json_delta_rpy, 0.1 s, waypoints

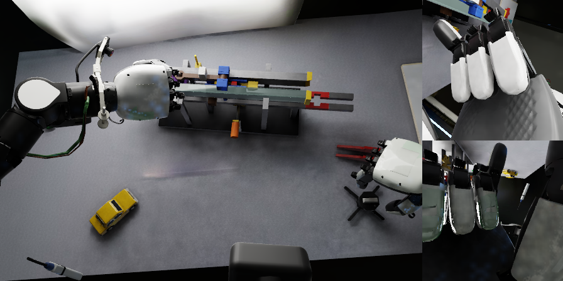R 267 -225 86, -59 49 -64, -64 -77 1, 50, tips 47 111 71, 50 37 77, 23 76 8, 36 74 -7, 49 74 -22. L 427 221 211, 12 -5 -99, 10 -99 6, 26, tips 27 -105 64, 26 -54 66, 13 -81 2, 28 -79 -10, 44 -78 -23. Camera 142 22 852, 28 12 -95, 7 -99 -11

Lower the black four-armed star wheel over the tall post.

{"right": {"position": {"x": -0.8, "y": 1.5, "z": -11.0}, "rotation": {"roll": 0.0, "pitch": 0.1, "yaw": -0.1}, "grip": 0.59, "thumb": {"thumb_x": 0.0, "thumb_y": -0.2, "thumb_z": 0.0}, "index": {"index_x": 0.0, "index_y": 0.2, "index_z": 0.0}, "middle": {"middle_x": 0.1, "middle_y": 0.0, "middle_z": 0.1}}, "left": {"position": {"x": -0.3, "y": -0.7, "z": -0.6}, "rotation": {"roll": -0.5, "pitch": 0.1, "yaw": -0.2}, "grip": 0.32, "thumb": {"thumb_x": 0.0, "thumb_y": 0.6, "thumb_z": -0.1}, "index": {"index_x": -0.1, "index_y": -1.2, "index_z": -0.4}, "ring": {"ring_x": 0.1, "ring_y": 0.0, "ring_z": 0.1}}}
